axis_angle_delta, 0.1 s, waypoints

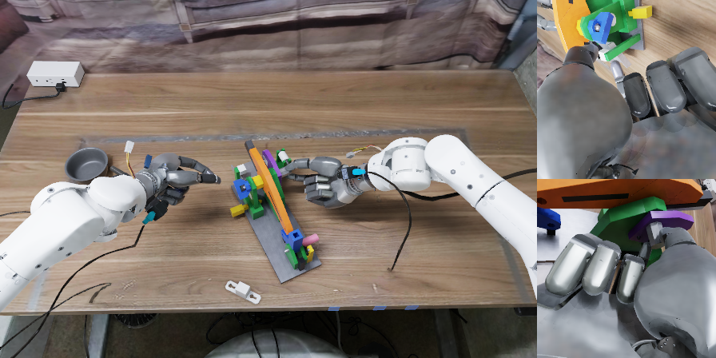R 587 -32 111, 20 98 -7, 4 6 100, 15, tips -39 -149 233, -39 -176 234, -14 -141 137, 7 -140 130, 21 -146 122. L 539 128 155, 0 -82 -58, 66 43 -61, 24, tips -58 154 218, -59 186 219, -25 149 131, -6 151 126, 10 156 118. Camera 37 28 877, 57 -1 -82, -3 -100 0

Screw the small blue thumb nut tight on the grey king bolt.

right position: 0.0 0.0 0.0; rotation: 0.90 -0.02 0.43 0.2; gripper: 0.0; thumb: 0.0 0.1 0.0; index: 0.0 0.1 0.0; middle: 0.0 0.0 0.0; ring: 0.0 0.0 0.0; little: 0.0 0.0 0.0
left position: 0.2 -0.7 -0.5; rotation: 0.10 0.98 -0.19 4.7; gripper: 2.6; thumb: 0.0 0.0 0.0
